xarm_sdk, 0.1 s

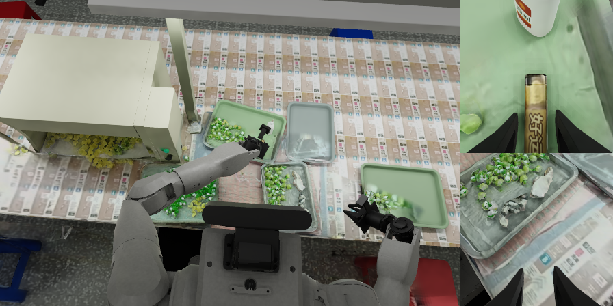R 337 -404 154, 45 55 -70, 77 -64 0, 26. L 639 -67 22, 46 -25 -85, -46 -89 1, 34. Camera 40 46 1297, 40 1 -92, 7 -100 2
right.set_servo_cartesian([337.2, -403.6, 153.5, -180.0, -45.2, 50.5])
right.set_gripper_position(249)
left.set_servo_cartesian([638.8, -67.2, 22.3, 179.4, -31.9, -27.2])
left.set_gripper_position(320)

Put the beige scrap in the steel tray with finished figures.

right.set_gripper_position(266)
left.set_servo_cartesian([631.4, -63.0, 44.7, 179.2, -31.8, -27.3])
left.set_gripper_position(327)
